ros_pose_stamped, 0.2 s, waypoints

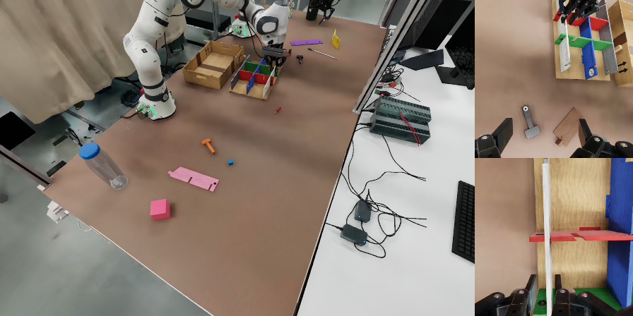R 443 24 95, 0 0 -100, -99 -13 0, 26. L 548 359 269, -33 -43 -84, -92 -5 38, 80. Camera 852 -1152 858, -30 50 -81, 88 48 -2
right_pose: {position: {x: 0.4435, y: 0.0239, z: 0.0947}, orientation: {x: -0.752, y: 0.659, z: 0.001, w: 0.001}}
right_gripper: {position: 0.0258}
left_pose: {position: {x: 0.5476, y: 0.3594, z: 0.2693}, orientation: {x: 0.725, y: -0.629, z: 0.018, w: 0.280}}
left_gripper: {position: 0.0803}

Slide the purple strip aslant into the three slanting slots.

right_pose: {position: {x: 0.4424, y: 0.0198, z: 0.1000}, orientation: {x: -0.752, y: 0.659, z: -0.007, w: -0.001}}
right_gripper: {position: 0.0261}
left_pose: {position: {x: 0.5341, y: 0.3996, z: 0.2558}, orientation: {x: 0.813, y: -0.530, z: -0.016, w: 0.242}}
